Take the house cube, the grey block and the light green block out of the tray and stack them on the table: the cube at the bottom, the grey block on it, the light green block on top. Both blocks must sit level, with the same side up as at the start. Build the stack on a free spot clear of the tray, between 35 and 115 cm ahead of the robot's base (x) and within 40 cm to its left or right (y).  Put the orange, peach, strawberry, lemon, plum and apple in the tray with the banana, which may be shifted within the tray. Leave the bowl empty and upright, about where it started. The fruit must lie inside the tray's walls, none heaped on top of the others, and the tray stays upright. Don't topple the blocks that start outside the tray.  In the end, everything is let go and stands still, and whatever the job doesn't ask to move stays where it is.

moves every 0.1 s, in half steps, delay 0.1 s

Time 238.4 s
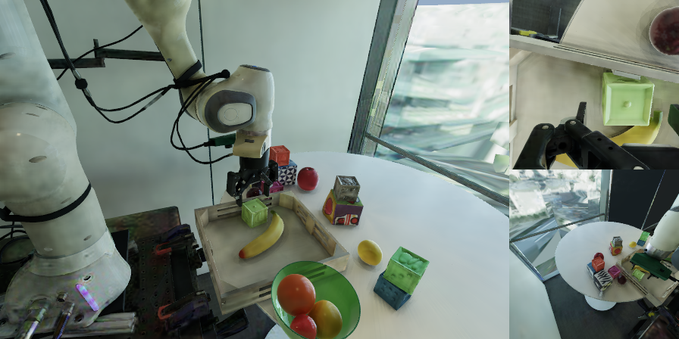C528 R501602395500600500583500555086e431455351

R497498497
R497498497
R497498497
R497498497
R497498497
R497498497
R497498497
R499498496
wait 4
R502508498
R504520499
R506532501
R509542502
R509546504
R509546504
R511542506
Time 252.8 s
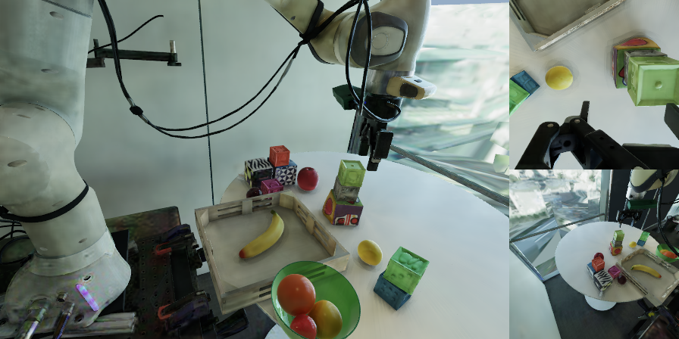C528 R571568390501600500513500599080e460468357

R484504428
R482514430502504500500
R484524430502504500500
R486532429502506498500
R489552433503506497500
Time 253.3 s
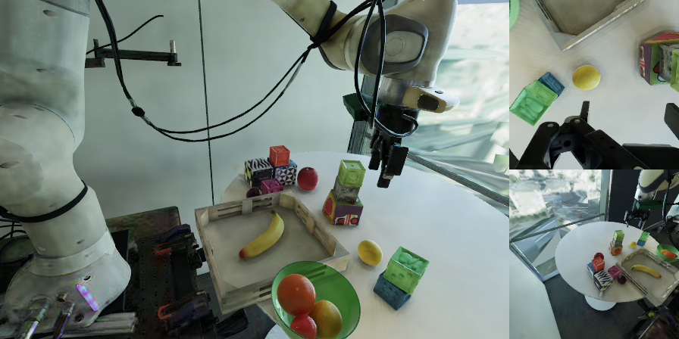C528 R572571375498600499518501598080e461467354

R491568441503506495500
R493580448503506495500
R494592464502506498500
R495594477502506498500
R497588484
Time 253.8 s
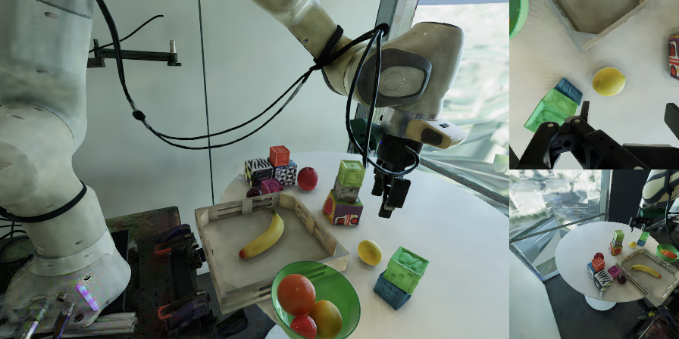C528 R571582365499600499523501597080e462468352

R498562490
R499550494
R499540496
R497536497
R497534497
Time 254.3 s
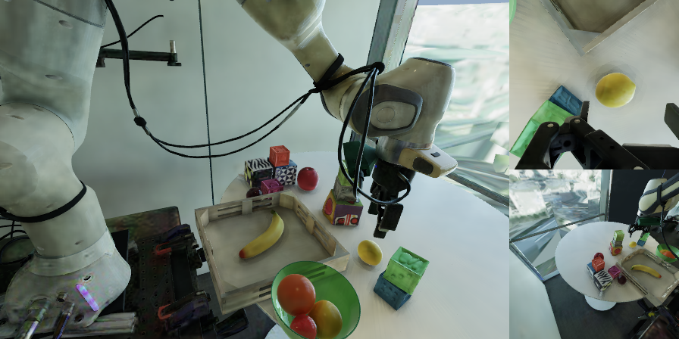C528 R571594363498600499525502597080e467472353

R495530497
R495528497
R495524497
R495524497
R496524499
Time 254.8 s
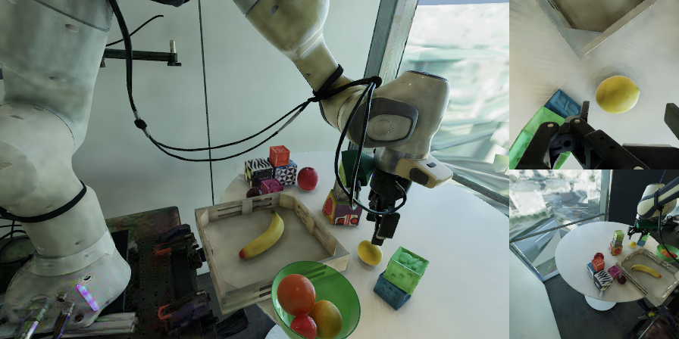C528 R571600363498600499525502597080e470474354

R496520499
R496514499
R496508499
R496504499
R496504499
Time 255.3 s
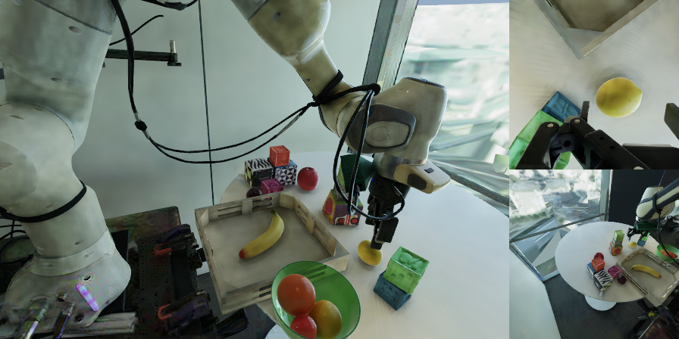C528 R572602363498600499525502597080e471475354

R494502499
R494500501
R494496501
R495494503
R494492501
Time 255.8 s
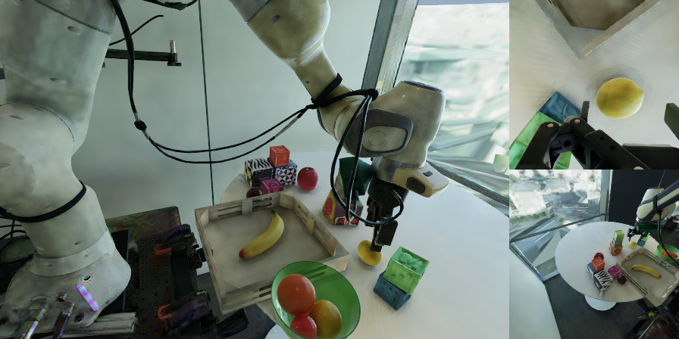C528 R571604363500600500524500597080e471475353

R496492501
R496494501
hold
hold
hold
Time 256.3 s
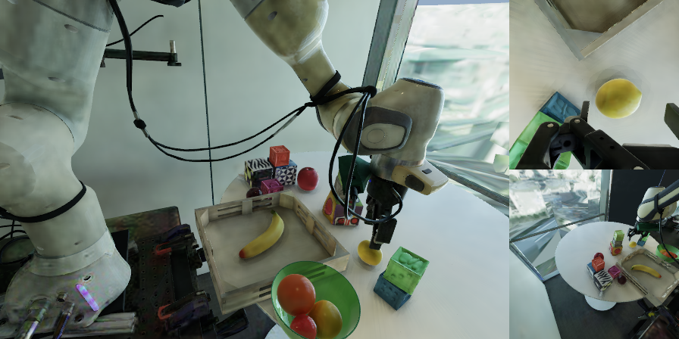C528 R571602363500600500524500597080e470474353

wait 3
R505506497
R509510494
R513516493
R516522490
R515528495
R516534497
R516540500
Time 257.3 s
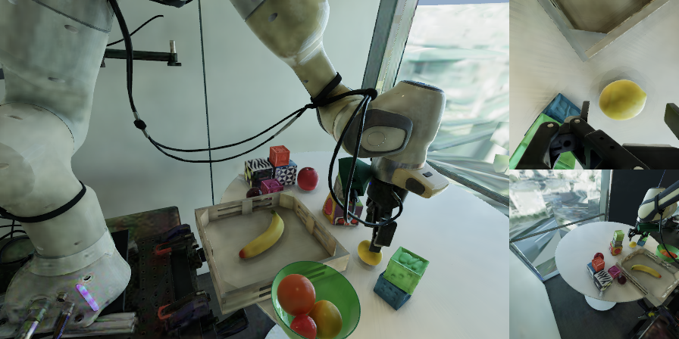C528 R571604362499600500524500597080e470475353

R516544500
R516546500
R518546500
R518542500
R518538500
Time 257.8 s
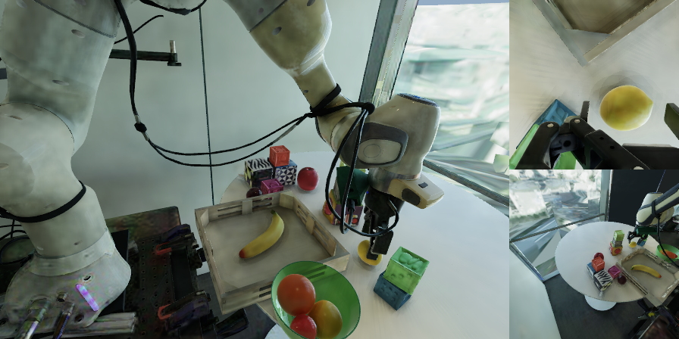C528 R570609362499600500524500597080e473477353

R519534502
R519532502
R519528502
R521526502
R521526502
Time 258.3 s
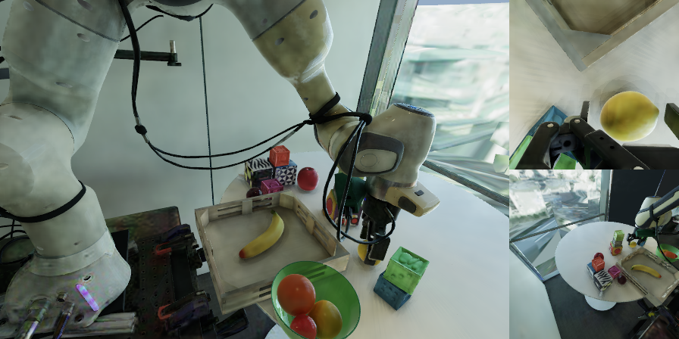C528 R570613362499600500524500597080e474479354

R521522502
R521518502
R521516502
R521514502
R518512500500502498460
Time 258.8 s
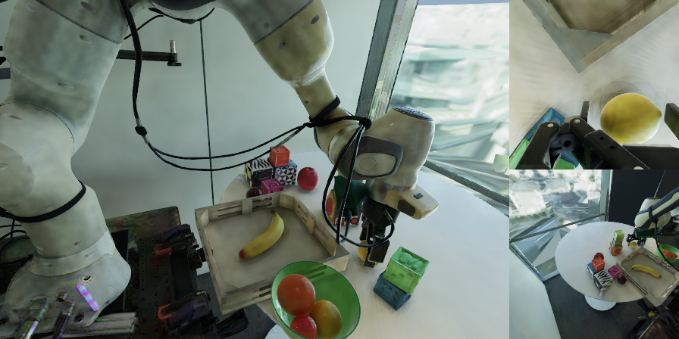C528 R570615362499600500524500597080e475480354

R514510499500502500460
R508506500500502500460
R502502500500500500460
R498500500500500500460
R494500501500500500460
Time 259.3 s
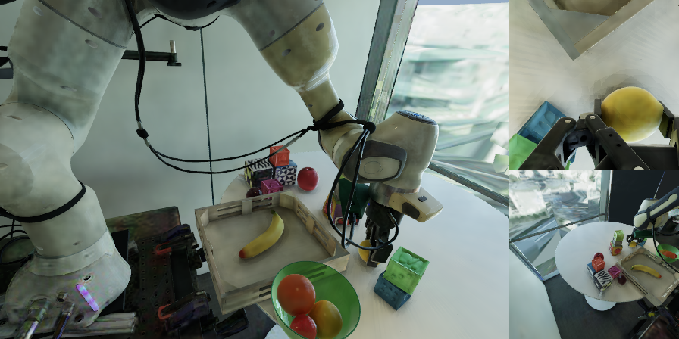C528 R573617362500600500525500597057e477482354

R494500499500500500460
R494500499500500500460
R494500499
R494500499
R494500499
R494500499
R494500499
R494500499
R494500499
R494500499
R494500499
R494500499
R494500499
R494500499
R492486500
R490472500
R484440502
R480410502500496500490
R458386513500492502490
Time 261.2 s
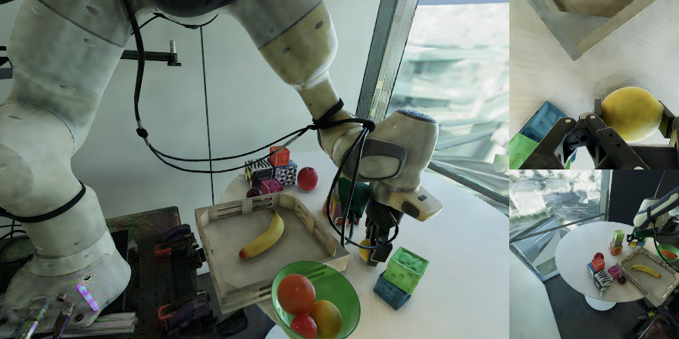C528 R573615362501600500525499597057e475480354

R435372521498486502490
R412392528498484502490
R396414529497482503490
R389438527497484503490
R387458525496484501490
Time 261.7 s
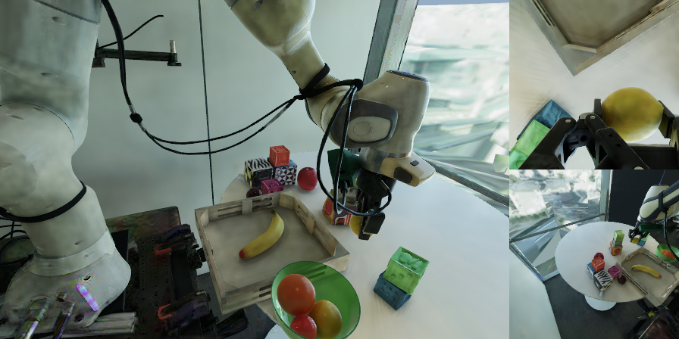C528 R564599367501600502518498598057e464470353

R390468522496484501490
R393474524496484499490
R423476513495488497490
R425488515497488497490
R426498516497488497490
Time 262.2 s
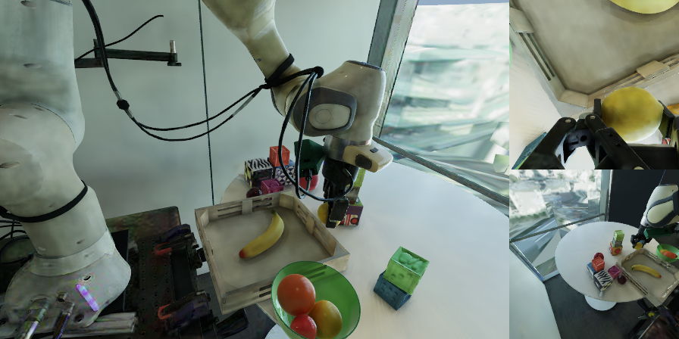C528 R546597373498600501509499600057e453462352

R422506519497488497490
R428524518497486497490
R440534515497486495490
R455536510497488495490
R472534504497492497490
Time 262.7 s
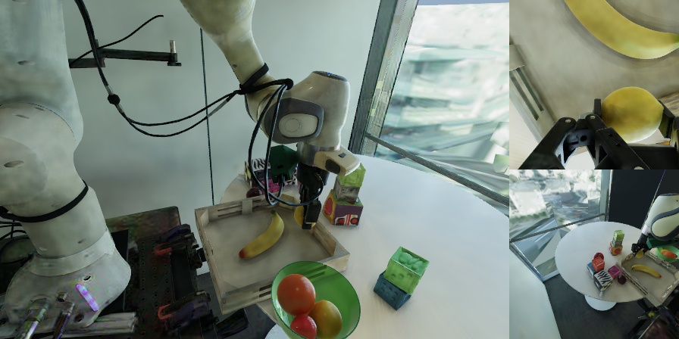C528 R534602377498600501503499600057e449460352

R488532501499494496490
R502530500499494496490
R506526499
R508522500
R511518502
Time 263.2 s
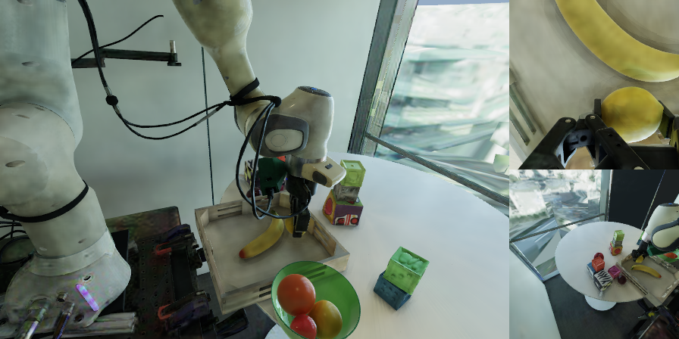C528 R529609377499600501500499600057e450461353

R511516504
R513512503
R513508503
R513506503
R513504503
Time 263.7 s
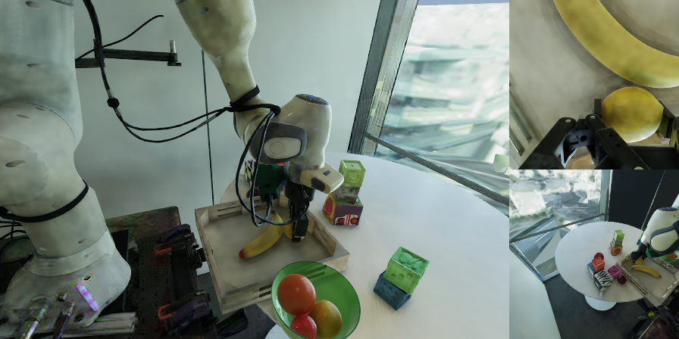C528 R529614377499600500499500600057e453463355

R513502503
R513500503
R513500503
R513498503
R513496505
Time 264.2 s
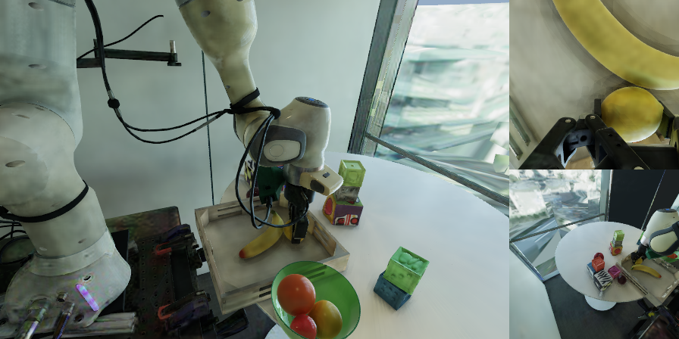C528 R528615377499600500499500600057e454463355

R513496505500500498515
R515496505500500498515
R513496503500500498515
R511496504500500500510
R509498502
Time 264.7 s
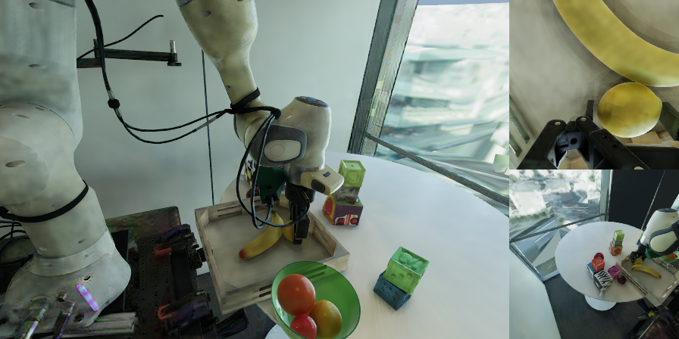C528 R529615377500600500499500600071e454464355

R504500501
hold
hold
R498502498
R498500498
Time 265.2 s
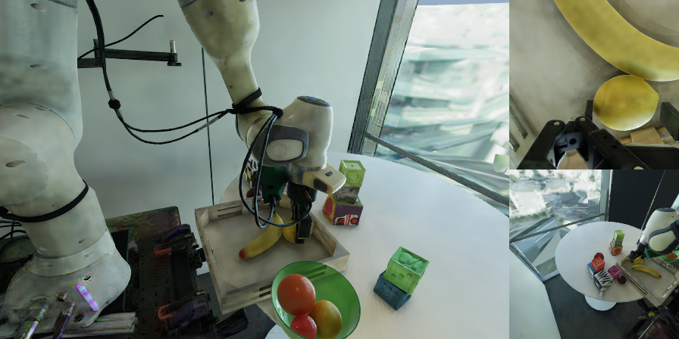C528 R531614378501600501499499600072e455464355

hold
hold
hold
hold
hold
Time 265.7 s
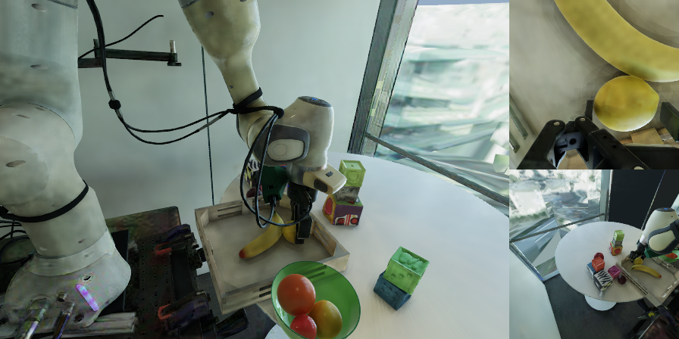C528 R530615378500600500499500600072e454464355

hold
R495484495
R492470492
R485444495
R478420501500502498500
R462416525500508498500
R449422546500514498500
R445442547500516498500
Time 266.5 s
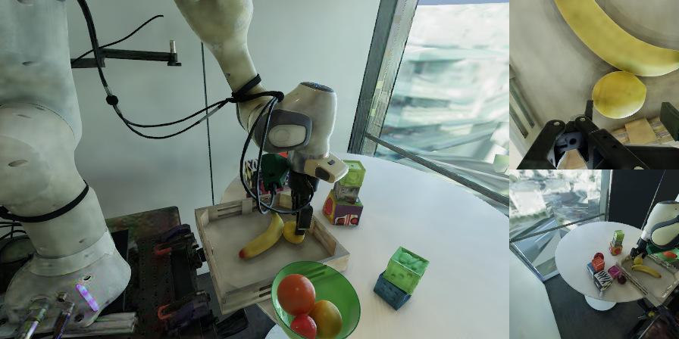C528 R529606380499600501500499600072e449461354

R438460555497518497500
R437472559497520497500
R435478566497522497500
R447482549498518498500
R449484548498518498500
